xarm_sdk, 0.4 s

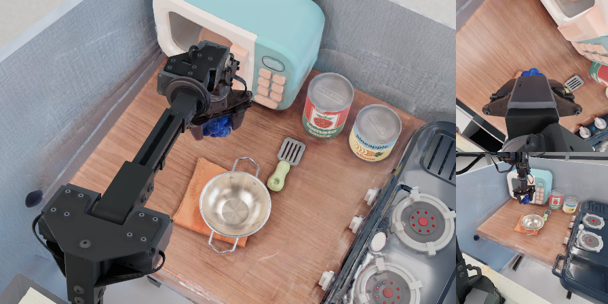R 378 92 91, 4 1 -100, 78 -63 2, 45. Camera 33 -147 846, 38 24 -89, 54 -84 0
arm.set_servo_cartesian([378.0, 91.7, 90.9, 178.6, -1.8, 51.0])
arm.set_gripper_position(684)

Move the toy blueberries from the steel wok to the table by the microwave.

arm.set_servo_cartesian([399.6, 117.7, 40.6, 179.4, -0.7, 37.1])
arm.set_gripper_position(300)
